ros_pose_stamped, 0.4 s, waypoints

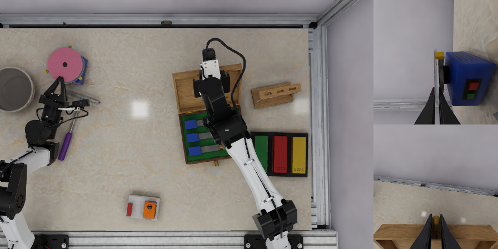R 575 -161 215, 82 12 -56, 16 -99 1, 15. L 552 310 84, 97 -24 1, 1 2 -100, 6. Camera 355 -94 1230, 5 -1 -100, 0 -100 1
right_pose: {position: {x: 0.5745, y: -0.1606, z: 0.2148}, orientation: {x: -0.879, y: -0.073, z: -0.470, w: 0.032}}
right_gripper: {position: 0.0147}
left_pose: {position: {x: 0.5525, y: 0.3099, z: 0.0840}, orientation: {x: -0.427, y: 0.560, z: -0.555, w: 0.443}}
left_gripper: {position: 0.0060}

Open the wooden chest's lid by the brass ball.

right_pose: {position: {x: 0.5882, y: -0.1569, z: 0.2017}, orientation: {x: -0.879, y: -0.067, z: -0.470, w: 0.034}}
right_gripper: {position: 0.0000}
left_pose: {position: {x: 0.5515, y: 0.3166, z: 0.0631}, orientation: {x: -0.454, y: 0.572, z: -0.538, w: 0.421}}
left_gripper: {position: 0.0000}
